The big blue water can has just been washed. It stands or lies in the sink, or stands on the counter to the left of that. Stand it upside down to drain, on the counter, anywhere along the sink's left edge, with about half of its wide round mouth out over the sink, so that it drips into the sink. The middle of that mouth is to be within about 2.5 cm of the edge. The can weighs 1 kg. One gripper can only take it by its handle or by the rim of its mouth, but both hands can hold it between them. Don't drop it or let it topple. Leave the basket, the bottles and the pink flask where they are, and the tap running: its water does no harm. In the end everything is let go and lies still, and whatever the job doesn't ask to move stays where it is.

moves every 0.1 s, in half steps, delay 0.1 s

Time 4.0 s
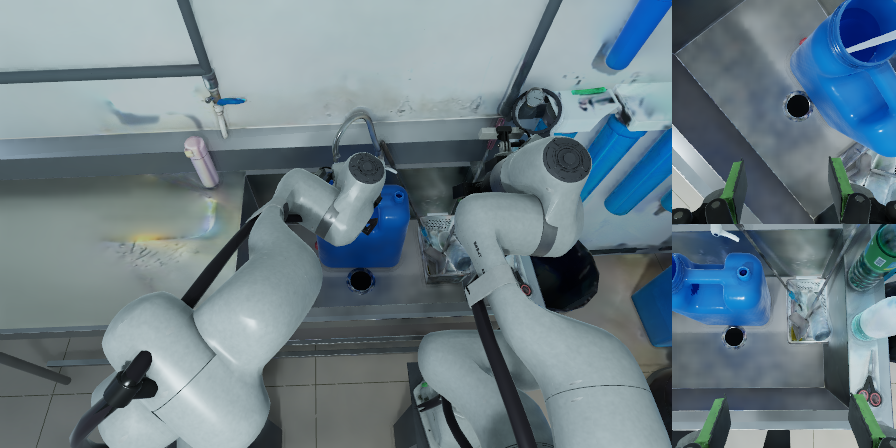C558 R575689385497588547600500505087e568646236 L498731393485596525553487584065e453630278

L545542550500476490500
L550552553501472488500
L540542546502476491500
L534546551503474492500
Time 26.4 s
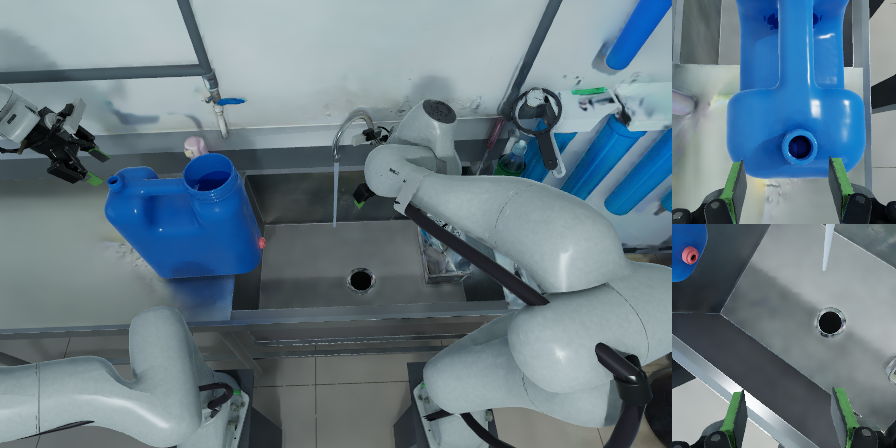C558 R512717402464593510575523562065e574619290 L359684401549587502509497400066e346655287

R407540527507472523500 L439510491503506457500e471544521
R405542526511472526500 L443520492504506452500
R422538523510478523500 L458518496505506456500
R426536522513478525500 L472532497507506455500
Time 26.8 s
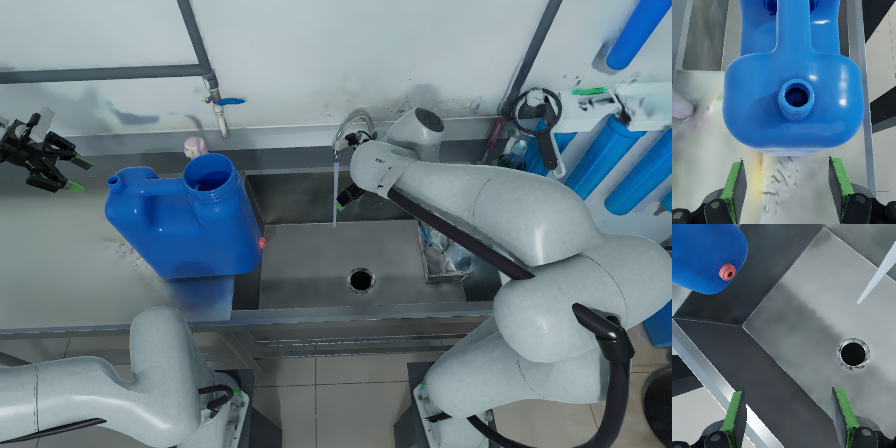C558 R499722404452588508564528571065e571618297 L348689399561579503510496401066e343660288

R425532519517480528500 L481544498508506450500
R442524516515484524500 L494534498507508458500
R445524513516484522500 L501542498507508458500
R445522513518486526500 L511546498508506456500
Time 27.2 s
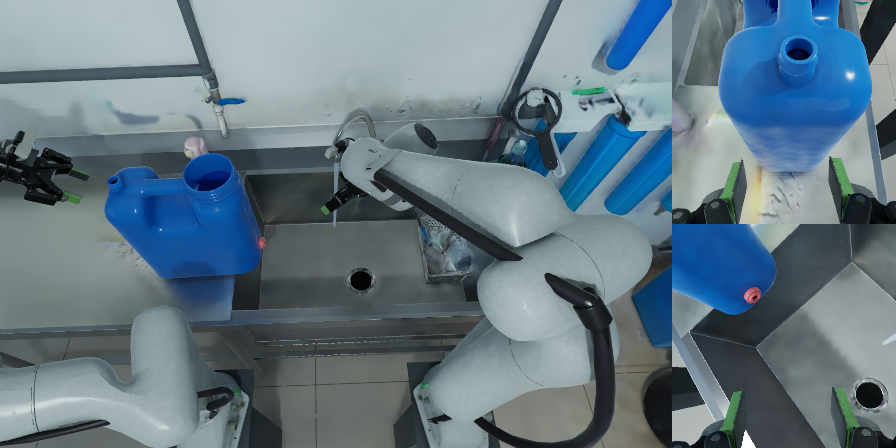C558 R489726405440580508552531579065e567618304 L343699399574567505510496401066e338670289

R448520513516486525500 L514542498506506459500
R449524514517486523500 L517550498507504458500e483560499
R446526514517486523500 L520556500510504457500e486560499
R445524513518486526500 L520556503510502460500
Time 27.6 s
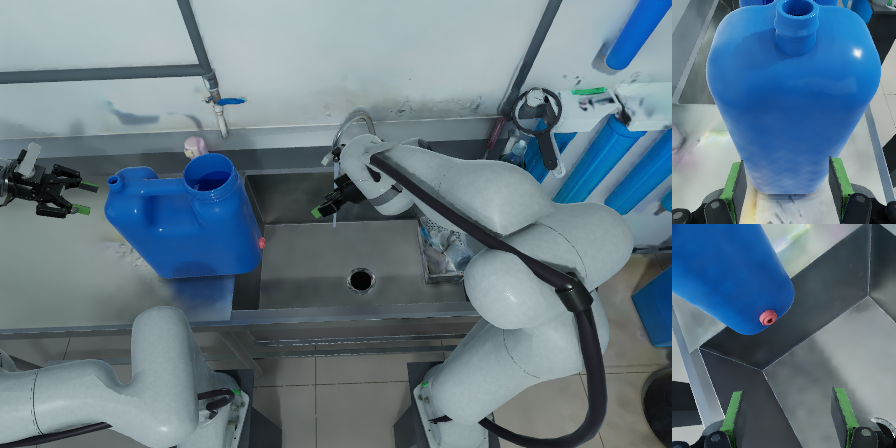C558 R482729405429570510543531585065e563619308 L344710399585552504508496400066e335680289

R443526512518486526500 L522560504510502460500
R443526512517484528500 L524560505510500457500
R443524512518486526500 L524556505511500458500e492552507
R443524512518486526500 L522558507510500457500e494546511
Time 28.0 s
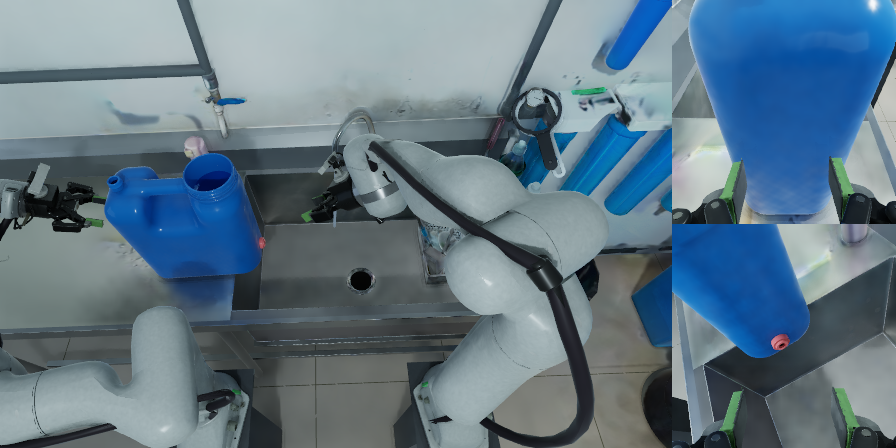C558 R473732405418556510530528591065e557621314 L346725398594535505507496400066e333691289

R442526514518486526500 L518562506511500458500
R445524513518486526500 L512556507509500462500
R445526516517486528500 L510556510510498460500e497538533
R445528516518486529500 L510556510511498458500e501540541
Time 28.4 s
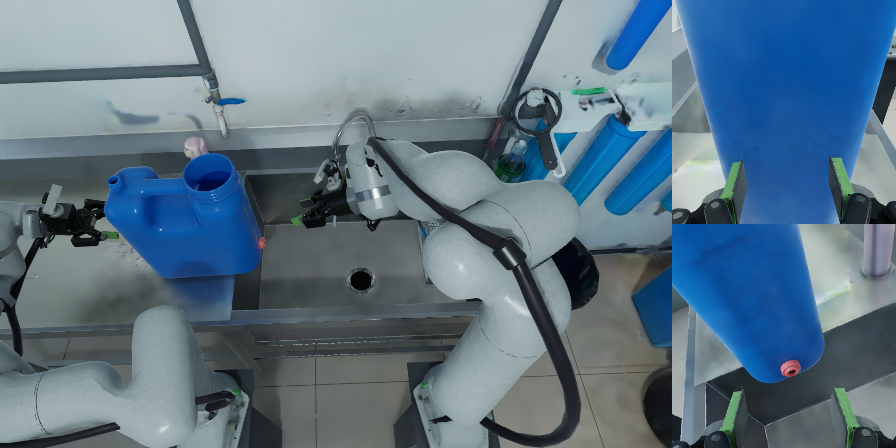C558 R465735404411546508521525595065e552623320 L349737398598519506507497400066e332698290

R449528517518488529500 L507558508509498462500
R442532516521486531500 L501530506508500473500
R432534516523484535500 L495498506509500482500e502492534
R429536517522484537500 L494476505508500489500e501470528
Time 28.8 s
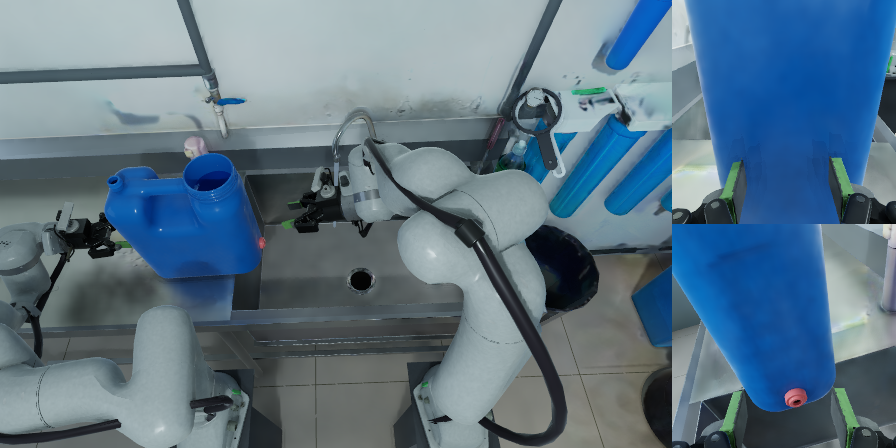C558 R456738404404528503508517598065e543629329 L351749399600502508508497400066e332705295

R432536516520484533500 L492470501506502495500
R442536516518488529500 L490470497
R459524517513492520500 L491468496
R466516515511494518500 L492476497e500450520
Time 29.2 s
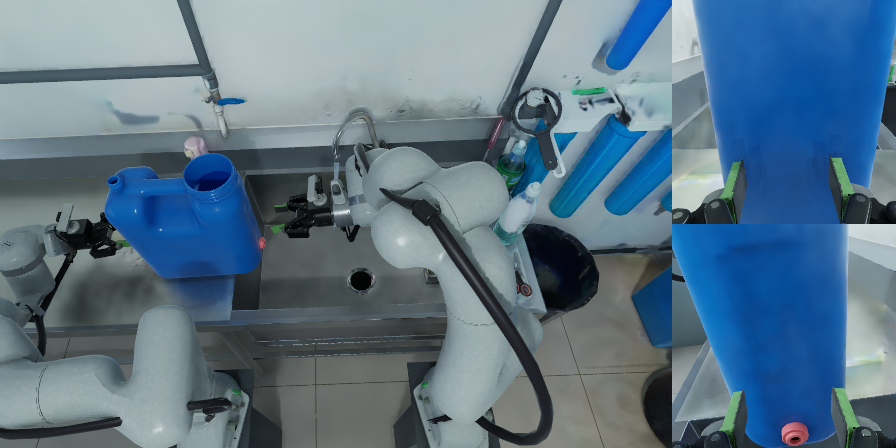C558 R448743404401515498499510599065e536636338 L351748399600499508508499400066e333704297

R472508511511496516500 L497488498e501456518
R473504509511496516500
R476506509509496514500 L501504498
R478508509508496513500
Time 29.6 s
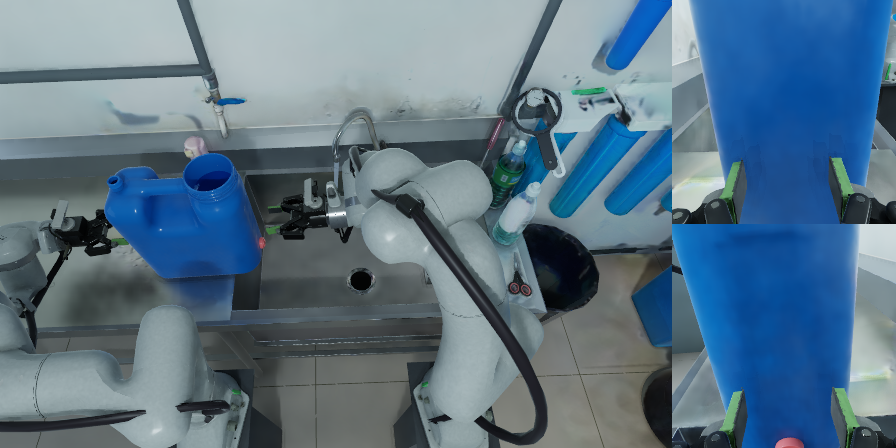C558 R444744405401508494495505600065e533641342 L349745399600501507507500400066e333698299

R480510510506498515500
R480510510506498515500 Le500498503
R483510509506498512500e475532516 Le500496503
R488508509506500509500e479524511
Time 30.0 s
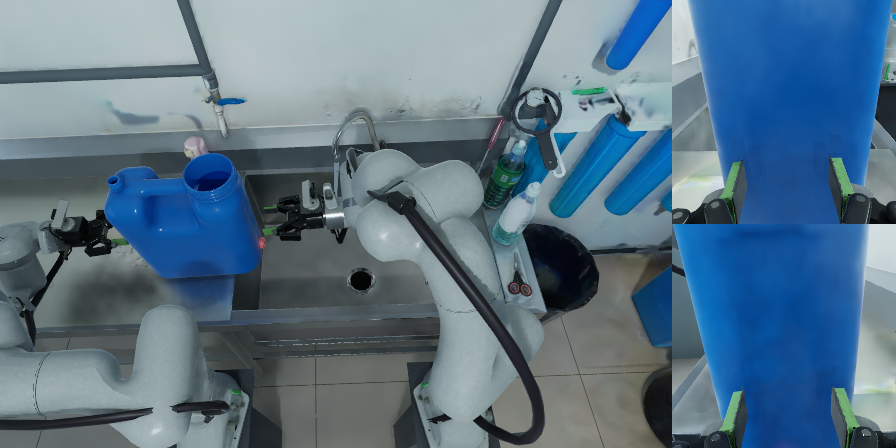C558 R441745405400503492492502600065e531644345 L350746399600500507507499400066e333697300

R493506510504502505500
R495504506 L500496503
R496500505 L499496502
R499500504
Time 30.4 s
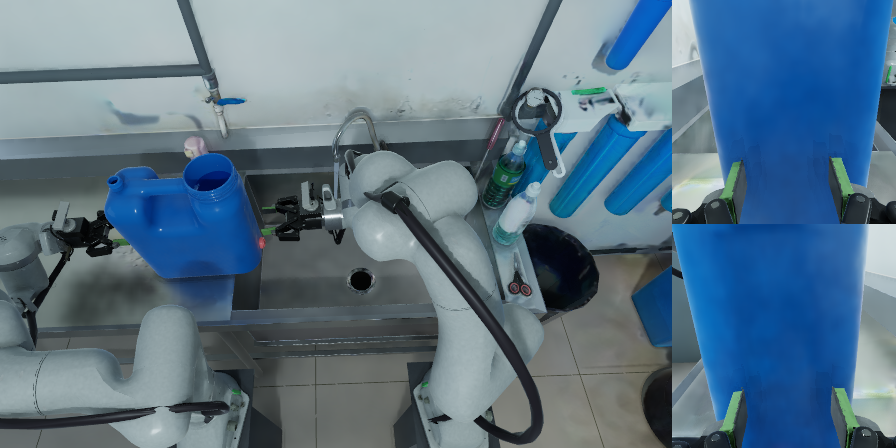C558 R440746405400501492492501600065e529646346 L350746399600499508508500400066e333697300

R498500503
R499502502
hold
hold
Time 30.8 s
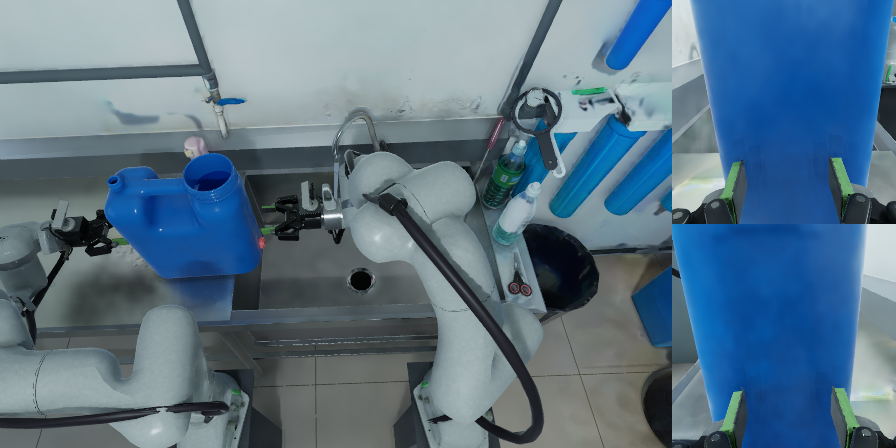C558 R440746406400501493493500600065e529646346 L350745399600500507507500400066e333696301

hold
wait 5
R495500486 L504500495500502500500
R489500474500504500500 L506500489500504500500
R478500473 L517500491
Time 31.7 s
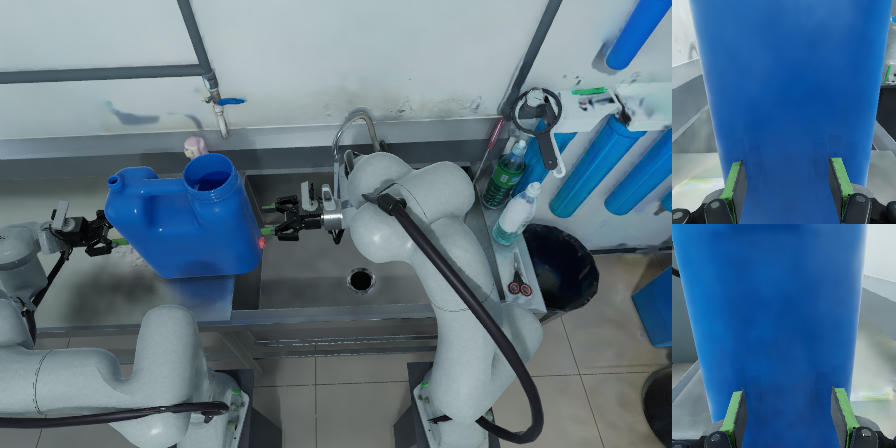C558 R439746406400500493493500600065e528647346 L350745399600500507507500400066e333696301

R469502474 L528502493
R466502479 L538502496
R465504486 L544502498
R457498485501500498500e479502484 L551502499500502500500e500476490
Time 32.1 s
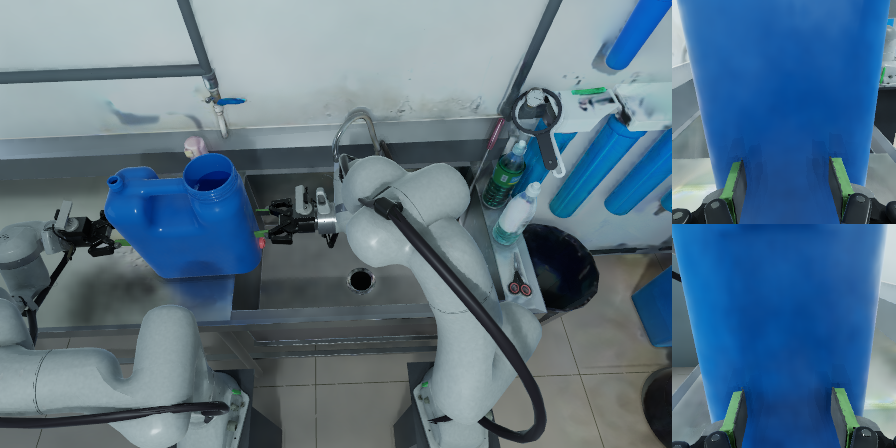C558 R435745403400499493493500600065e526647344 L353745398600499505505500400066e333696301

R446494482500498500500e475504483 L554500496500506497500e502478494
R433480476500494503500 L558492494501508496500
R416468469501490506500 L572484494500514493500
R417428470501490508500 L576446495500514493500
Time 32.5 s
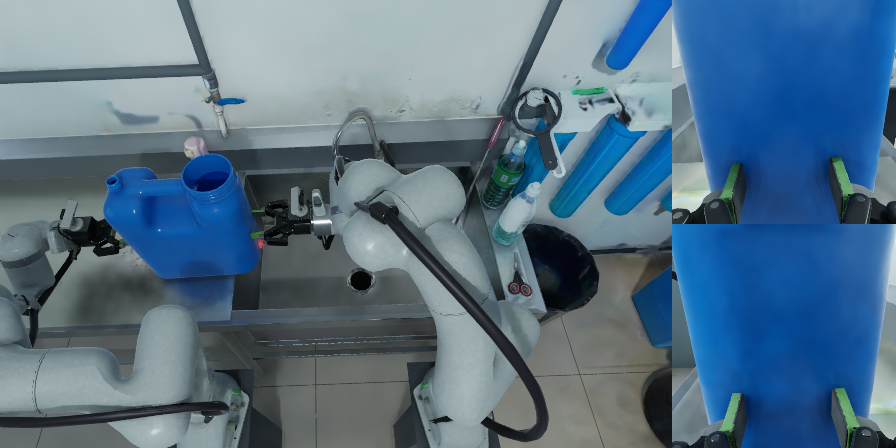C558 R432745402400499494494500600066e525646343 L355745399600499505505500400066e333694300

R418388473501490508500 L582408497500516490500
R427366474501492508500 L588386499500518490500
R427374470500492507500 L592402495499518492500
R435370463498492506500 L597404491497520490500
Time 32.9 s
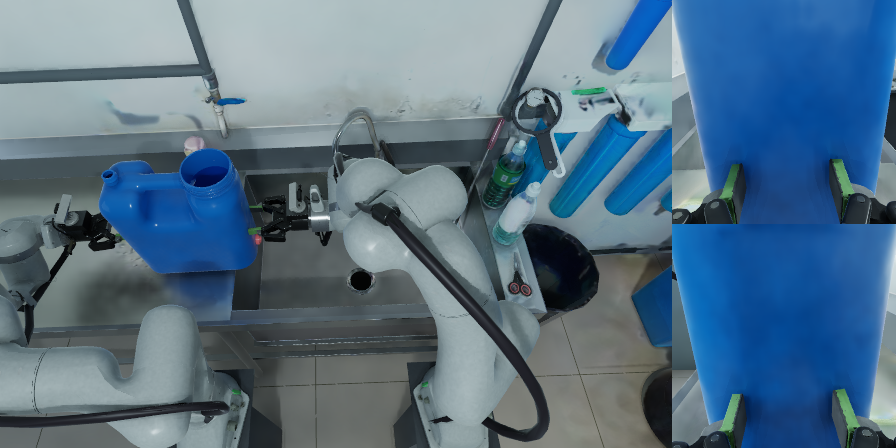C558 R431740404400498494494498600066e526645342 L354738401600499506506502400066e333690300

R443374456498490503500 L604408489496522489500
R448372456496490502500 L610406488496522489500
R451368458490492503500 L612402492490522487500
R453366456484492501500 L610400494482522487500
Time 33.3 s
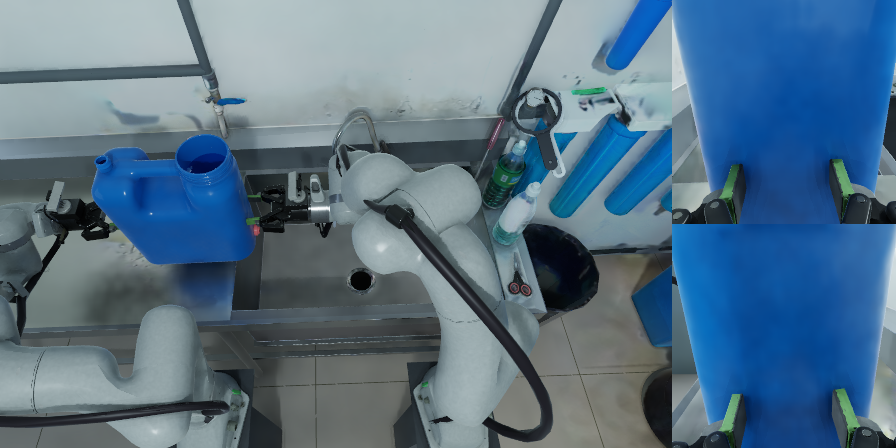C558 R432730406400497495495498600066e529640338 L355728402600501505505502400066e334684300

R448388453464490501500 L605422487464522488500e515444504
R442410451450488500500 L602444482448522488500e516444509
R437432447423486499500 L596462480421522488500
R436444449402486496500 L593476480400522489500
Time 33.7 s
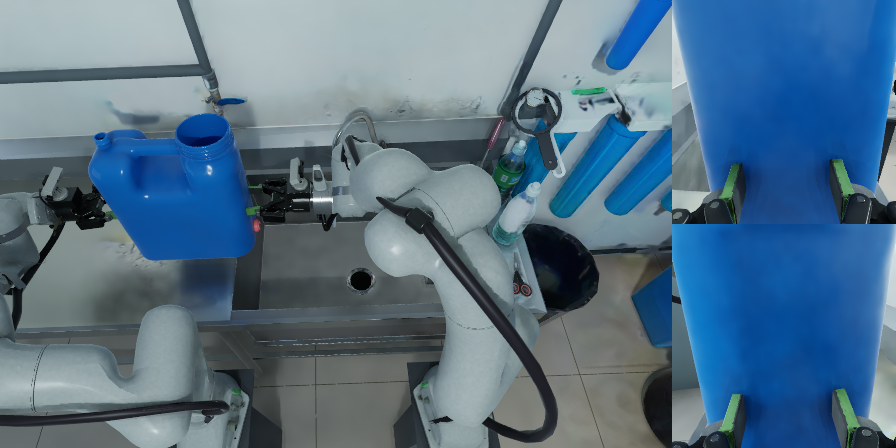C558 R434721406400497496496515599066e534635335 L357720404600499505505484401066e336679301

R435448450381484495500 L592480482380524489500
R435448450368484495500 L592478482366526491500
R434446452361484495500 L592476482357526489500e539426557
R434446452356484494500 L591474483354526490500e544428561
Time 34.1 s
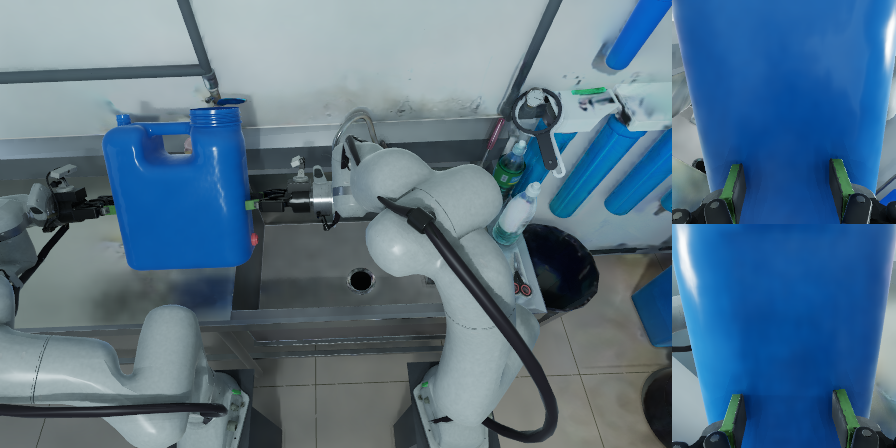C558 R434721406400497496496576565066e534635335 L357721403600499506503424435066e339671305

R434446452355484495500 L591472483353526489500
R432444451355484495500 L589470485353526489500
R433444449355482495500 L590470488352524486500
R432444448355482495500 L587472491352524486500
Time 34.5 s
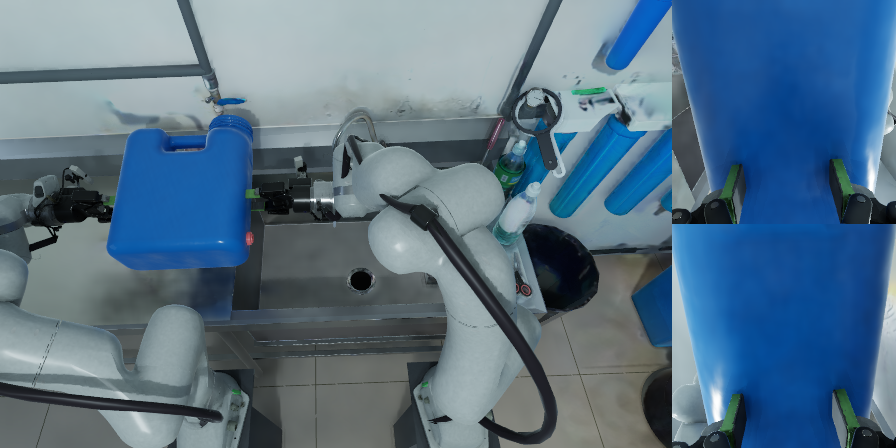C558 R434722407400497497497600504066e535635336 L358720402600501505502400496066e343665311

R430444447355482495500 L587476491352522483500
R430444447355482495500 L587478491352522483500
R430442447362482496500 L587480491358522482500e540470556
R430440447370482496500 L588480494364522484500e542470554
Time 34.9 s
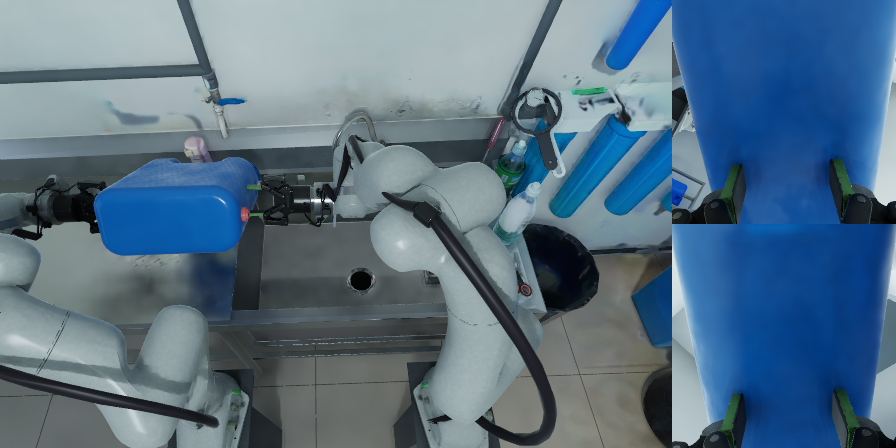C558 R434722407400498498500574433066e536635336 L358720402600502505498425566066e346661316

R430438447384482497500 L588480494377522484500
R432436448396484499500e517484485 L588482497388520485500
R430436450414484500500e517484485 L586482495408520485500
R430436450429486501500 L588484494422520483500
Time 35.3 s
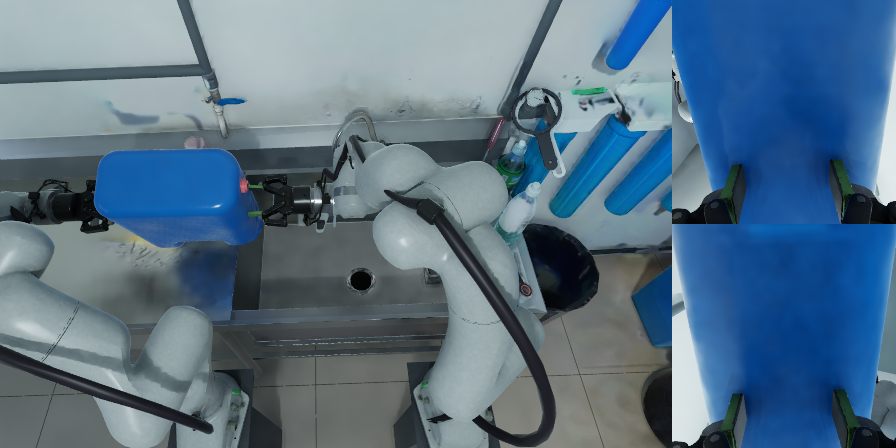C558 R434723406400498497502522402066e537635337 L358719402600502504496476597066e350658321

R405434450461488498500 L558494494454520478500
R379436448486488495500 L529502495479520474500
R380434449498488496500 L531502496492518474500
R381432452502488497500 L531504499496518472500
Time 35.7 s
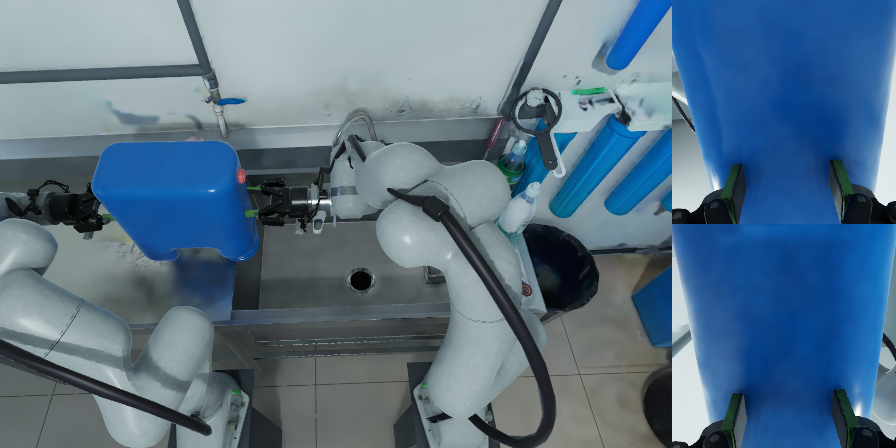C558 R432723405400500497503502400066e538635338 L355719401600502505495496600066e350659322

R375444456500490500500 L523514503495520474500
R364458457500490503500 L511520506494520475500
R374466457499492504500 L521522506494520478500
R387478460498490506500 L535526507493520480500
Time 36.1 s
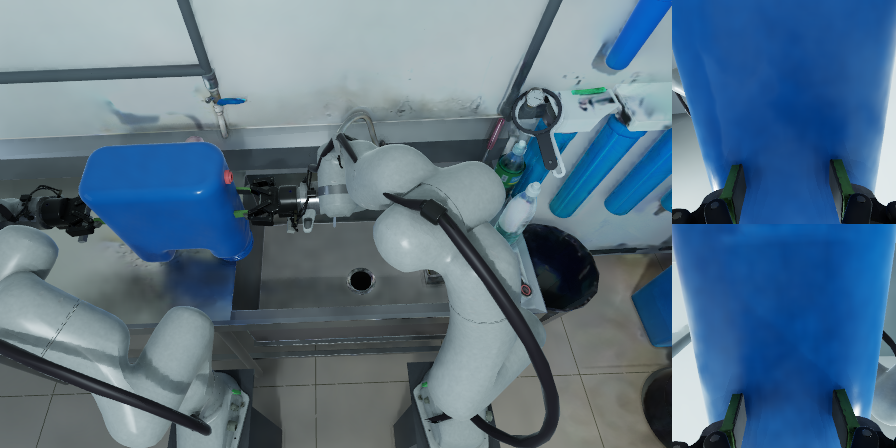C558 R425722405400503496504503400066e536635337 L348721401600498505495495600066e346666323

R415492466498492503500 L544532505492518484500
R436500472498494503500 L548532506491516488500
R443498472499494502500 L546528505492516491500
R452490474500494503500 L540522503492514494500
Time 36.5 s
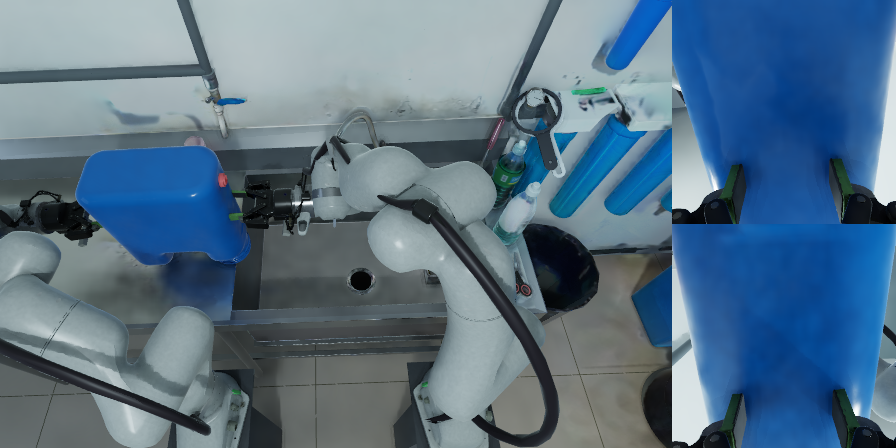C558 R423727404400504497503501400066e534637338 L346726401600494505495495600066e344673324

R459482479 L536518502491512496500
R465480481503496502500 L532518501492512497500
R469484481 L528520499492510497500
R475486483 L526522499492510497500
R481488485503498500500 L523524500491508498500
R485490486 L518524499491508498500
R488492489 L516526499491506498500
R488492489 L518526499491506498500
R488492489 L518526499491506498500
R487492488 L518526499491506498500
R487492488 L518524499491506498500
R488492489 L518524499491508498500
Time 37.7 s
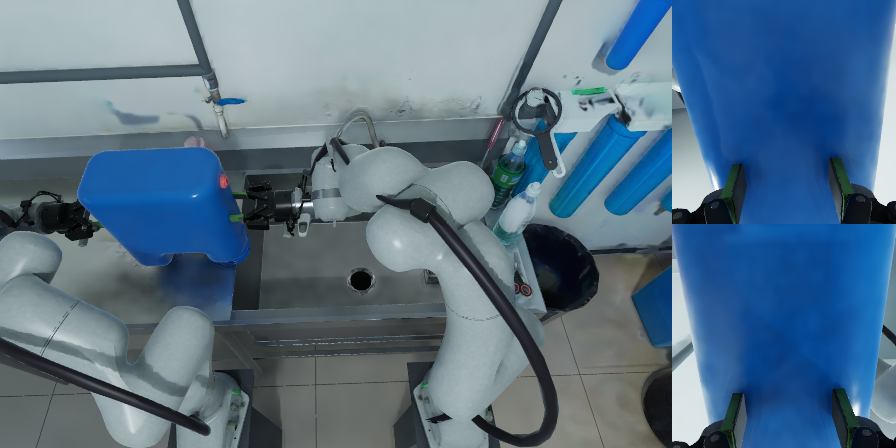C558 R423727404400504497503501400066e534637338 L345726401600495505494495600066e343674324

R488492489 L518524499491508498500
R488492489 L518524499491508498500
R488492489 L518524499491508498500
R490492490 L518524499491508498500
R490492490 L518524499492506497500
R490492490 L518522499494506498500
R490492490 L518522499494508498500
R490492490 L520522500494508498500
R490492490 L520522500494508498500
R492492491 L520522500494508498500
R492492491 L520522500494508498500
R492492491 L520522500494508498500
R492492491 L520522500494508498500
R492492491 L520522500494508498500
R495494494 L516522499494506498500
R499494494 L513522500493506500500
R511494496 L504524498493506500500
R520494497500500497500 L494524498493504500500
R540492497 L475524496493504500500
R558492496 L458524496494506498500
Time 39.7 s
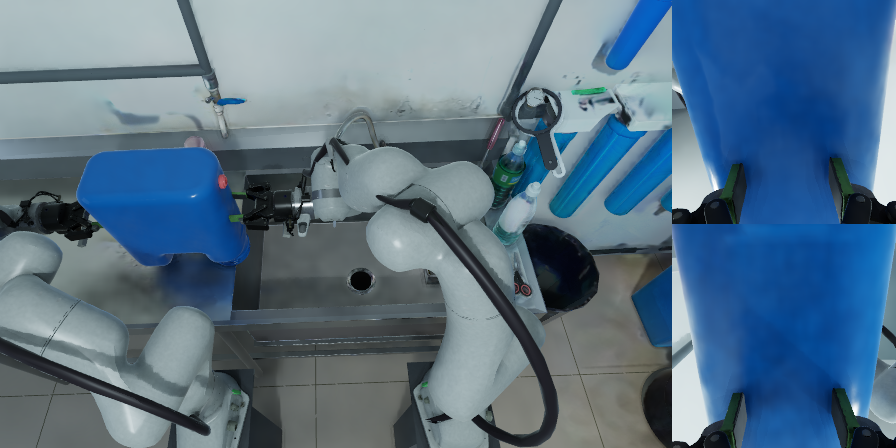C558 R422727404400504497503502400066e534637338 L345727401600496506494496600066e343674324

R586456493 L445488483494506498500
R609418485 L439454474494504498500
R626382480 L437426467494502498500
R605400477 L452440474
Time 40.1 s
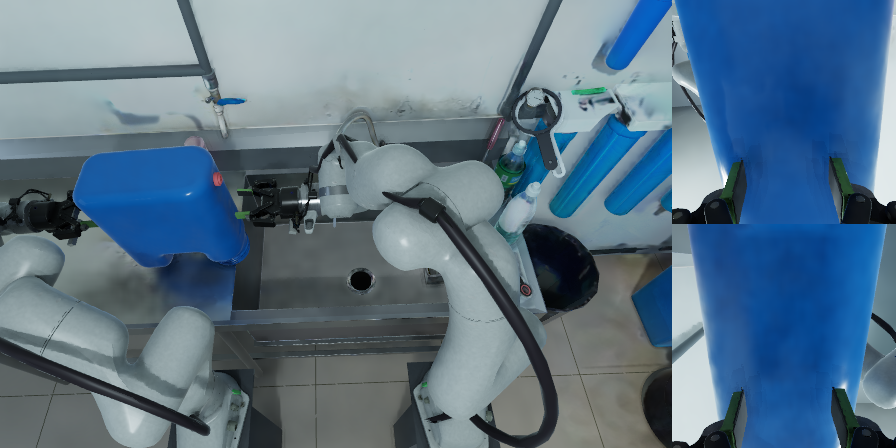C558 R428722405400504496504503400066e538634336 L339722400600496503497496600066e342678324

R606396470 L453430472
R581434469494500498500 L467456480495498496500
R562466474492500497500 L478474486495498496500
R546488480492500497500 L486494492496498495500
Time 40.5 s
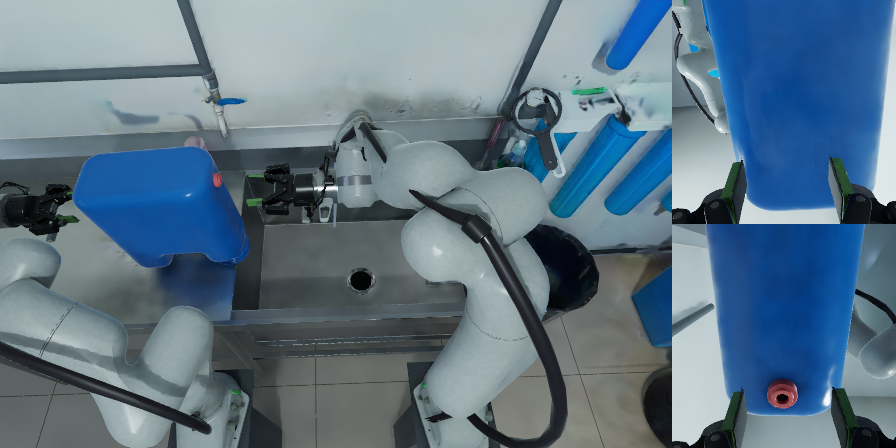C558 R438708404400503497503505400066e547627328 L333712396600498503497496600066e342677323

R535502484492500497500 L491502496495498494500
R531504489494498495500 L494504495495498494500
R530502490494498495500 L494506495495498494500
R528496493494500498500 L494506495498498493500
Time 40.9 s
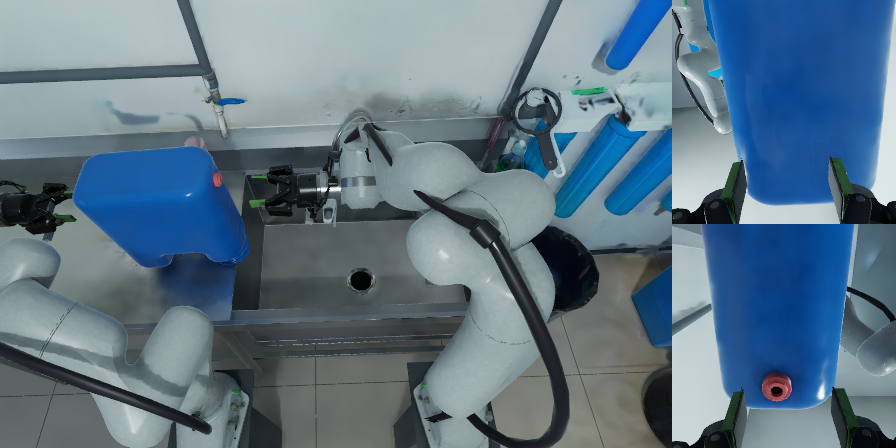C558 R440708403400504497503504400066e548626326 L332711396600498503497497600066e342677323

R522492494 L494506495498498493500
R513492492 L495504496
R505494494
hold
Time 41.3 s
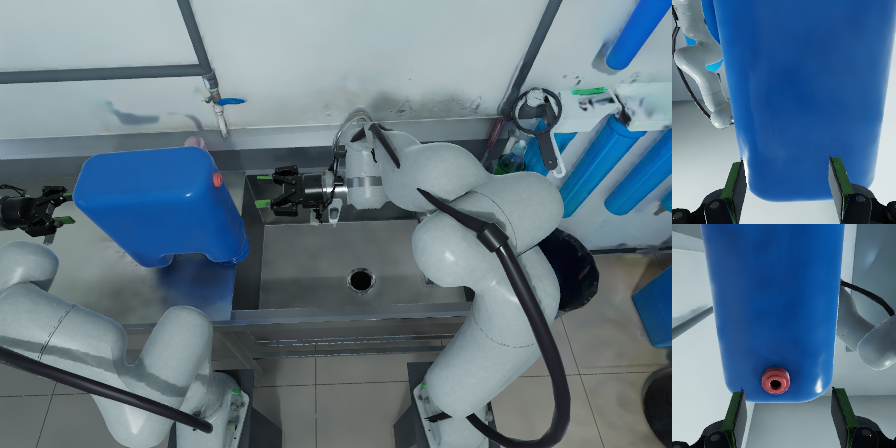C558 R444707402400504497503501400066e550625324 L331712395600495504496499600066e341679322

L502498504
R496504502 L500498503
R496504502
R496504502
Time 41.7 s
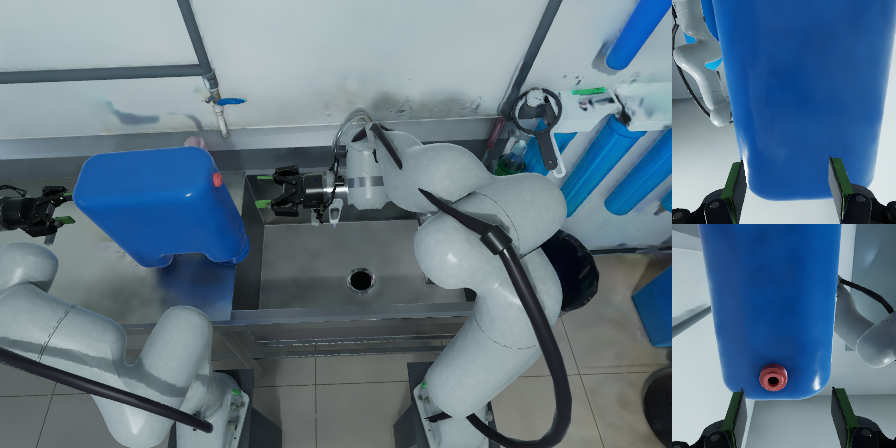C558 R444707401400504497503501400066e550624324 L331712395600494504496499600066e341679321

R496504502
R496504502
R496504502
R496504502
R496504502
R496504502
R496504502
R496504502
R496504502
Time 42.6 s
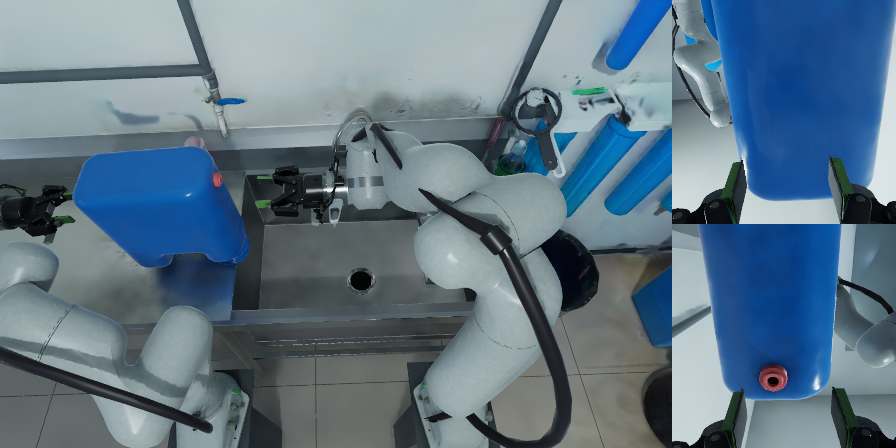C558 R444707401400504497503501400066e550624324 L332712396600495504496499600066e341679322

R496504505
R496504505
R496504505
R496502505
